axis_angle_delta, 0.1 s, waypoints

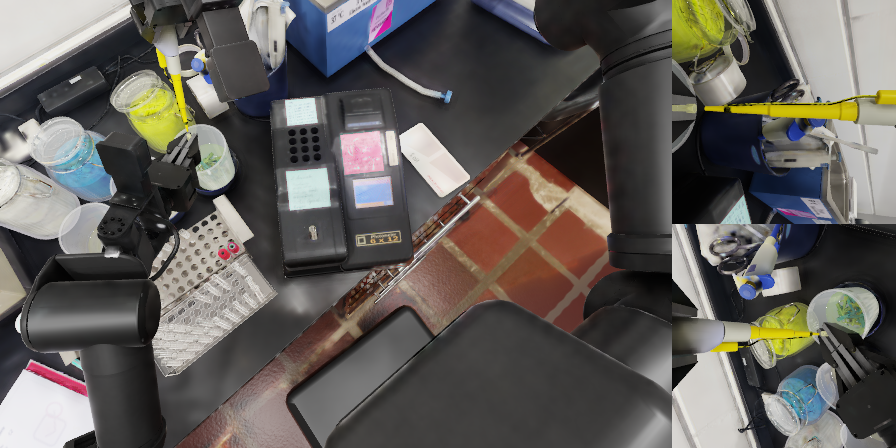R 585 -20 331, 57 26 -78, -1 95 32, 29. L 559 39 147, 67 -66 -34, -72 -69 -8, 5. Camera 160 26 674, 26 -19 -95, -58 -81 0

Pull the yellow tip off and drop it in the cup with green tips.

right position: 0.0 -0.1 0.0; rotation: 0.21 -0.75 -0.62 0.1; gripper: 0.0
left position: -0.1 0.2 -0.6; rotation: -0.26 0.85 -0.46 0.5; gripper: 0.0
